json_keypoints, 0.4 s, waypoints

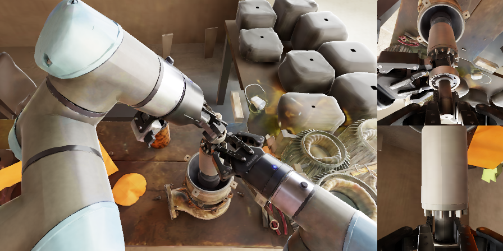R 316 -18 404, 72 68 -16, -69 73 1, 30. L 316 -16 465, 30 -56 -77, 88 47 0, 21. Camera 42 38 815, 60 1 -80, 2 -100 0
{"right": {"points": [229.7, -99.1, 423.4, 333.0, -36.1, 403.9, 298.5, 0.6, 404.5]}, "left": {"points": [280.3, 51.1, 558.0, 334.0, -6.3, 465.1, 298.3, -25.6, 465.2]}}

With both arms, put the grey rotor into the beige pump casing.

{"right": {"points": [229.6, -99.8, 414.8, 323.0, -26.0, 396.5, 308.9, -11.1, 396.5]}, "left": {"points": [280.6, 50.7, 550.8, 326.3, -12.8, 459.2, 308.5, -22.4, 459.2]}}
